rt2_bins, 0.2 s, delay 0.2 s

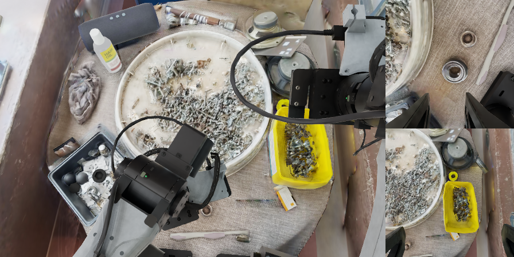R 271 -170 317, 47 0 -88, 1 -100 1, 98. L 132 58 118, 8 -4 -100, -92 -38 -6, 38. Camera 58 1 718, 35 6 -93, 8 -100 -4

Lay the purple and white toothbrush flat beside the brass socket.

0 128 128 128 128 128 128 0 127 128 127 128 128 127 151
